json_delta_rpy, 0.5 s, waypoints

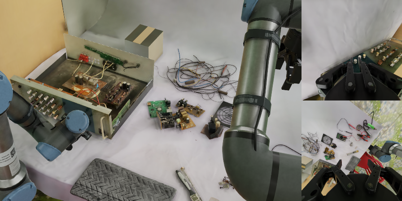R 438 -391 514, -9 15 -98, -87 -50 0, 87. L 339 309 66, 46 45 -76, 0 86 51, 20. Camera -581 -507 1307, 65 34 -68, 46 -89 0

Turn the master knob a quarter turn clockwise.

{"right": {"position": {"x": 0.1, "y": 0.2, "z": -0.2}, "rotation": {"roll": -0.1, "pitch": 0.0, "yaw": 0.0}, "grip": 1.00}, "left": {"position": {"x": -11.7, "y": -4.8, "z": 7.2}, "rotation": {"roll": -7.7, "pitch": 0.3, "yaw": 0.3}, "grip": 0.28}}
